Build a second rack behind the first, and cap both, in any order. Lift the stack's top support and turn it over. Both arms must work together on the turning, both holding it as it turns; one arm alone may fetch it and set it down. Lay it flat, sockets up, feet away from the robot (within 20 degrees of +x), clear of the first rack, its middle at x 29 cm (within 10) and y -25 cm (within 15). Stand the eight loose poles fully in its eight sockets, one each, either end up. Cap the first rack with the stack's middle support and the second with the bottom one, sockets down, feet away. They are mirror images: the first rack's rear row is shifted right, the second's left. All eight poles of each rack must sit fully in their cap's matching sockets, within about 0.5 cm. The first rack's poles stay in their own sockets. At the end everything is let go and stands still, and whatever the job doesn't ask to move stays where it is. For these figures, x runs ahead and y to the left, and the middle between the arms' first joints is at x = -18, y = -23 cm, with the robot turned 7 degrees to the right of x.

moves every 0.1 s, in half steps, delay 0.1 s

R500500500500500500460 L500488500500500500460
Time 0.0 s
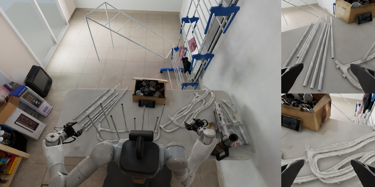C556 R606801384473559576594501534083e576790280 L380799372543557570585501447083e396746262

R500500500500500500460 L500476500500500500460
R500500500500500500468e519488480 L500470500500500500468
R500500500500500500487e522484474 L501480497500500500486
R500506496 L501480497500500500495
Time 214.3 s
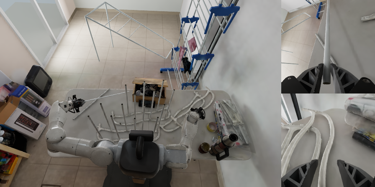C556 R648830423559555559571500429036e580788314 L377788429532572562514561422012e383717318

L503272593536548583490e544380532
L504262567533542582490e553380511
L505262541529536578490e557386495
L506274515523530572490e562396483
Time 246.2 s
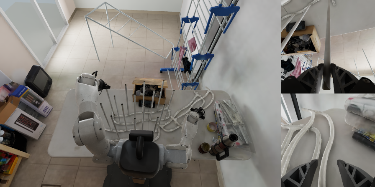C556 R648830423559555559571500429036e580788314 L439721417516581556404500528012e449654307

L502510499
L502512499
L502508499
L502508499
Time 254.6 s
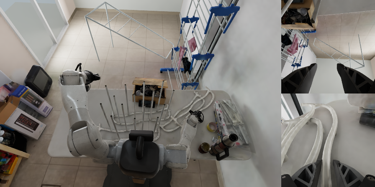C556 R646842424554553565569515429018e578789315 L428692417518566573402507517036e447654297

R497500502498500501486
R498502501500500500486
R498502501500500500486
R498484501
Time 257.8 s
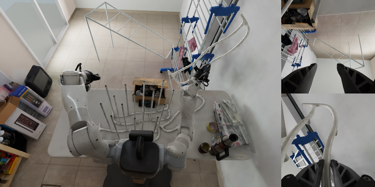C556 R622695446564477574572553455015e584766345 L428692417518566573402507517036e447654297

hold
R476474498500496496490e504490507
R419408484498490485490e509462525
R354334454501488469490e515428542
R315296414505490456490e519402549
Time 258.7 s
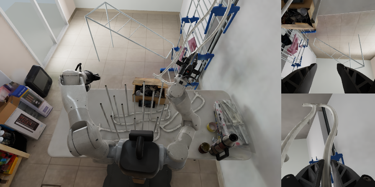C556 R579651424547457577588520458014e588744355 L428692417518566573402507517036e447654297

R493492492
hold
hold
hold
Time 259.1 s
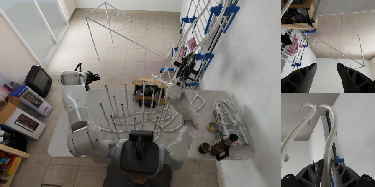C556 R576648421545455577589517458014e589741356 L428692417518566573402507517036e447654297

L503498501e502500499
L507492505503500498500e502500499
L518484511505502497500e503500501
L531476517507504496500e505500504
L541468523510506494500e507500505
L549462525514508492500e508500507
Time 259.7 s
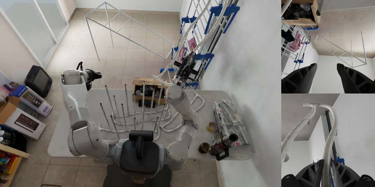C556 R576648421545455577589517458014e589741356 L433688420521562576402510519036e447654298

L556456530516508491500e509500508
L565448532516508488500e509500511
L573442532517510486500e509500511
L580434530519512485500e511500512
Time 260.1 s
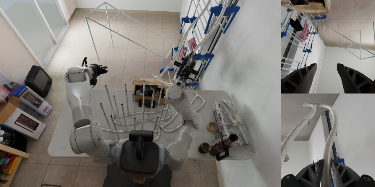C556 R576648421545455577589517458014e589741356 L445678426531550581405516527036e449654299

L586430529521512484500e512500514
L592424528521514481500e512500514
L598420522521514476500e513500515
L600416519520514475500e515500514
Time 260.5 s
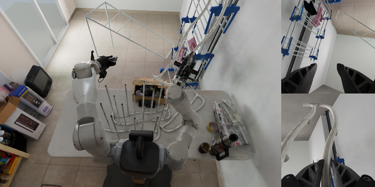C556 R576648421545455577589517458014e589741356 L463663432545532584411525538036e451654302

L604412512521516472500e516500516
L603410508520516470500e516500516
L602408501519516468500e516502516
L600406498517516465500e516502516
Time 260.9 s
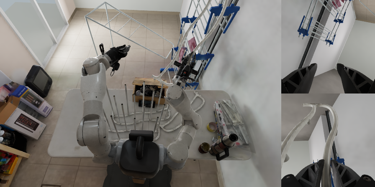C556 R576648421545455577589517458014e589741356 L484644434559507581423538552036e454654305

L596408491516516463500e517502518
L592410487514516460500e516502516
L585412484510516457500e517502518
L577414481507518457500e518504520
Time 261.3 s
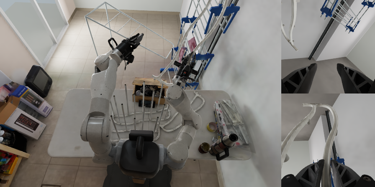C556 R576648421545455577589517458014e589741356 L503623432565479573444552565036e457655309

L569418479505518456500e518504520
L561426481501516453500e517504518
L555432483498518453500e517504518
L547442485494518453500e518506520
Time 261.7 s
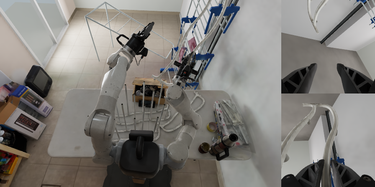C556 R576648421545455577589517458014e589741356 L516606429562455565474565571036e460655313

L540450489490518450500e519506517
L537458493486518451500e519506517
L532472500482518453500e517506518
L529480502480518454500e516506516
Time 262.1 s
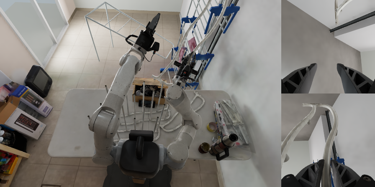C556 R576648421545455577589517458014e589741356 L522596427549439563510575565036e464657316

L527492507477520456500e518508515
L527500510474520455500e518508515
L529510514471520457500e516508516
L534520515468520461500e516508516
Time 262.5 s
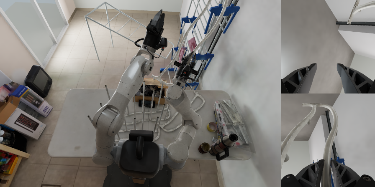C556 R576648421545455577589517458014e589741356 L527595430536437569545576547036e467658320

L535526517468520461500e515508514
L539532517467522463500e517508513
L543540515467522466500e516508512
L545542511466520469500e514508513
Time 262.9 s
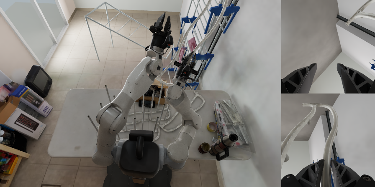C556 R576648421545455577589517458014e589741356 L533602434530446579571568519036e470659323

L551546508465520471500e514508513
L551544505468522472500e513508511
L551544501469522474500e512508509
L550544499468520477500e510506510
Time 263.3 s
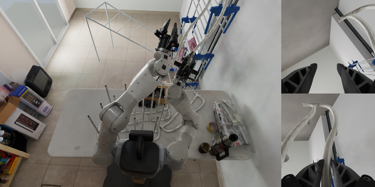C556 R576648421545455577589517458014e589741356 L543611436532460586585551492036e472661325

L552540494472518479500e512508509
L551538492474518483500e511506507
L547536489477516483500e508506507
L540530489479514484500e507506505
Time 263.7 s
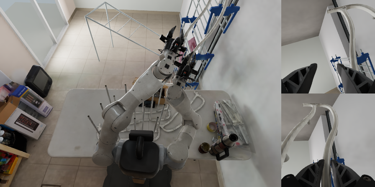C556 R576648421545455577589517458014e589741356 L552620435539474588589534471036e474662326

L538528490481514488500e507504505
L533520490485512490500e506504506
L526516490487508494500e505504504
L520512491491506496500e505502501
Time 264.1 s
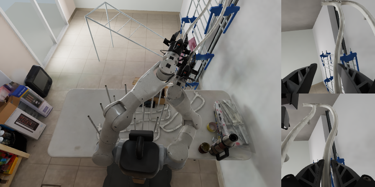C556 R576648421545455577589517458014e589741356 L559626433545482588589522459036e475663327

L513506495495504496500e503502501
L508502498e503500501
L503500498
hold
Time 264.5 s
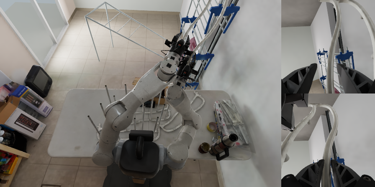C556 R576648421545455577589517458014e589741356 L561627433546484587588518457036e476663328

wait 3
L506502503
L508504507501502502500
L509508511
L502504508e493506520
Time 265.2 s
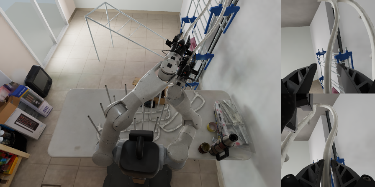C556 R576648421545455577589517458014e589741356 L562627433547484587588519456036e476664329

L504504507e494508522
L502504508
L504504507
L507504508
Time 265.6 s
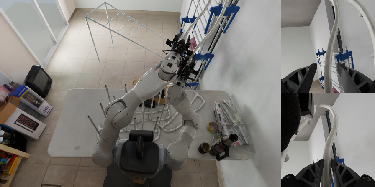C556 R576648421545455577589517458014e589741356 L563628435547484587588519456036e476665332

L506504506
L502504508
L502506508
L502508508
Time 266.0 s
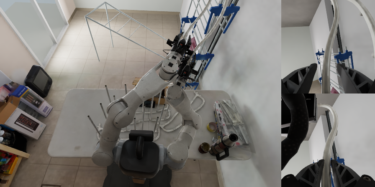C556 R576648421545455577589517458014e589741356 L564629436547484587588519456036e477666333

L502504508e496506516
L500504509e495508519
L499504510
L500502509
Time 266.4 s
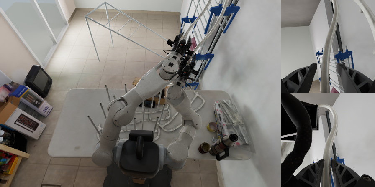C556 R576648421545455577589517458014e589741356 L565630437547484587588519456036e477667335

L501504506
L502504503
hold
L499502503501500502464
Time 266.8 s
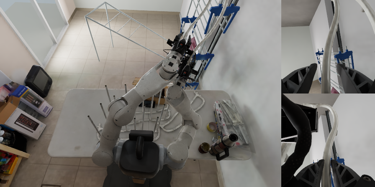C556 R576648421545455577589517458014e589741356 L565630438547484587588519456036e478668336

L499502503501500502464
L499502503501500502479
L501502502500500500487
L501502502500500500486
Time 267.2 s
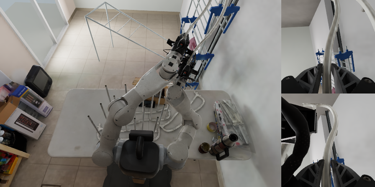C556 R577648421545455577589517458014e589741356 L565630438547483587588520456014e478668336

L500502500500500500486
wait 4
R498500501502500499522
R500500500502500499522
R500502500500502500517
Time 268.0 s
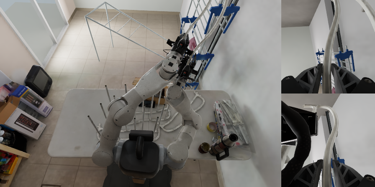C556 R576648421545454577589517458026e589741356 L565631438547484587588520456014e478668336

R501504502 L500494500
R499502503 L500496500
hold
hold
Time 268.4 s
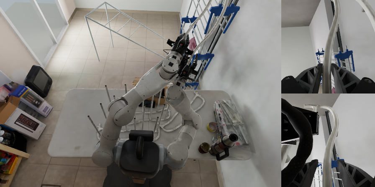C556 R576648421545454577589517458036e589741356 L565630438547484587588520456014e478668336

R497504490
R495506482
R495504487
R497504486
R496506484
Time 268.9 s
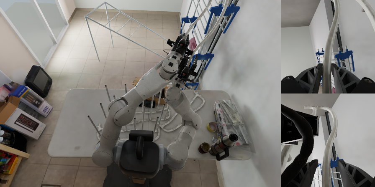C556 R576649418545454576589516457036e589742356 L565630438547484587588520456014e478668336

R494504485
R502504487
R507506489
R510506490
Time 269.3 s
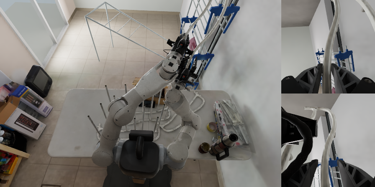C556 R575650416545454576589517458036e589743355 L565630438547484587588520456014e478668336

R508506491
R509504492
R509504492
R506504494
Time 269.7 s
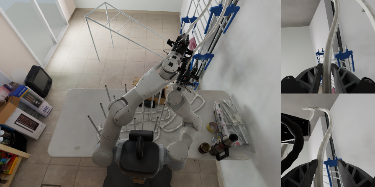C556 R577651414545454576589517457036e590744354 L565630438547484587588520456014e478668336

R506504494
R506504494
R505504493
R505504493e514498492
